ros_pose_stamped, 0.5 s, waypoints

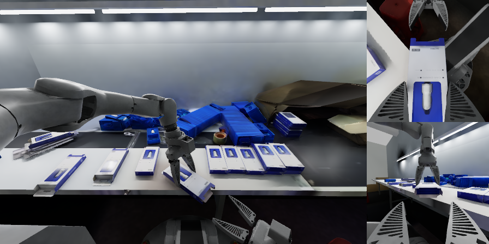R 110 -124 23, 67 75 0, 75 -67 0, 108. L 241 20 52, -22 -26 -94, -75 66 0, 98. Base. Camera -242 26 593, 89 1 -47, 1 -100 -1
right_pose: {position: {x: 0.1104, y: -0.1239, z: 0.0229}, orientation: {x: -0.645, y: -0.288, z: -0.646, w: 0.289}}
right_gripper: {position: 0.1085}
left_pose: {position: {x: 0.2406, y: 0.0204, z: 0.0520}, orientation: {x: 0.406, y: -0.898, z: 0.072, w: 0.156}}
left_gripper: {position: 0.0981}
base: {forward: 0.0000, left: 0.0000, turn_left: 0.000}

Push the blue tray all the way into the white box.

right_pose: {position: {x: 0.1230, y: -0.1103, z: 0.0169}, orientation: {x: -0.642, y: -0.290, z: -0.649, w: 0.288}}
right_gripper: {position: 0.1080}
left_pose: {position: {x: 0.2384, y: 0.0167, z: 0.0312}, orientation: {x: 0.399, y: -0.901, z: 0.070, w: 0.158}}
left_gripper: {position: 0.0958}
base: {forward: -0.0003, left: 0.0001, turn_left: 0.001}
